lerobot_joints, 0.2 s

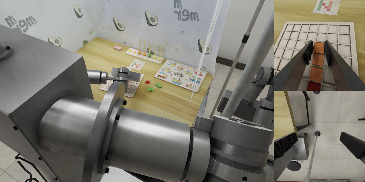R joints 132 -47 -86 -102 38 143 16, 422 -525 160, 4 2 -100, 0 -100 -2, 96. L joints 44 110 -39 -34 20 87 -81, 583 106 26, 58 29 -76, 32 -94 -12, 25. Camera -205 -416 890, 60 35 -72, 50 -87 -1
{"right_j1.pos": 131.6, "right_j2.pos": -46.9, "right_j3.pos": -85.9, "right_j4.pos": -101.7, "right_j5.pos": 38.2, "right_j6.pos": 143.0, "right_j7.pos": 16.2, "right_grip.pos": 100, "left_j1.pos": 44.3, "left_j2.pos": 110.3, "left_j3.pos": -38.9, "left_j4.pos": -34.5, "left_j5.pos": 19.9, "left_j6.pos": 86.9, "left_j7.pos": -81.5, "left_grip.pos": 26}

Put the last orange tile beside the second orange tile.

{"right_j1.pos": 131.6, "right_j2.pos": -46.9, "right_j3.pos": -85.9, "right_j4.pos": -101.7, "right_j5.pos": 38.2, "right_j6.pos": 143.0, "right_j7.pos": 16.2, "right_grip.pos": 100, "left_j1.pos": 43.8, "left_j2.pos": 109.5, "left_j3.pos": -35.7, "left_j4.pos": -34.1, "left_j5.pos": 16.6, "left_j6.pos": 86.6, "left_j7.pos": -82.9, "left_grip.pos": 14}
